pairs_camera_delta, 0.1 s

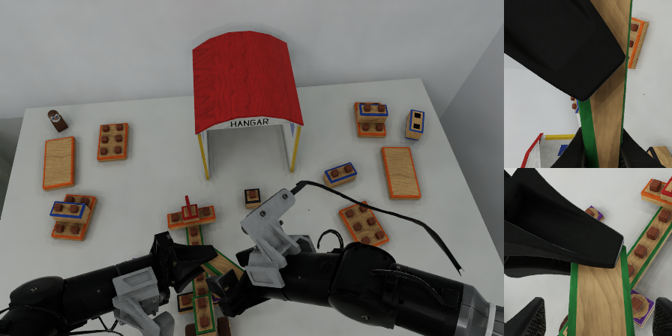R -30 149 564, -66 15 74, 64 -40 66, 60. L -69 131 588, 86 -20 48, -18 76 63, 15. Camera 772, 0 -51 -86

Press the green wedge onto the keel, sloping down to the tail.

R: position x=+0 y=+0 z=+0 rotation rx=+0.0 ry=-0.1 rz=+0.1 grip=-39 | L: position x=+0 y=+0 z=+0 rotation rx=-0.1 ry=+0.0 rz=-0.1 grip=-15
